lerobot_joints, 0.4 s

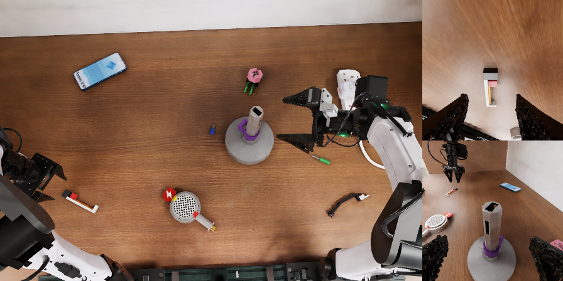R joints -11 96 64 -44 -75 -75, 346 -151 203, 25 93 -25, 96 -26 0, 88. L joints 38 113 79 -71 6 -21, 242 425 62, -13 -23 -96, 87 -50 0, 56. Camera 33 24 906, 35 0 -94, -4 -100 -1
{"right_j1.pos": -11.4, "right_j2.pos": 96.5, "right_j3.pos": 64.4, "right_j4.pos": -43.5, "right_j5.pos": -74.7, "right_j6.pos": -74.9, "right_grip.pos": 94, "left_j1.pos": 38.3, "left_j2.pos": 112.8, "left_j3.pos": 79.2, "left_j4.pos": -70.5, "left_j5.pos": 5.6, "left_j6.pos": -21.0, "left_grip.pos": 59}

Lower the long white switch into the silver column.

{"right_j1.pos": -11.4, "right_j2.pos": 96.5, "right_j3.pos": 64.4, "right_j4.pos": -43.5, "right_j5.pos": -74.7, "right_j6.pos": -74.9, "right_grip.pos": 93, "left_j1.pos": 38.3, "left_j2.pos": 113.2, "left_j3.pos": 75.6, "left_j4.pos": -66.6, "left_j5.pos": 5.7, "left_j6.pos": -21.0, "left_grip.pos": 58}
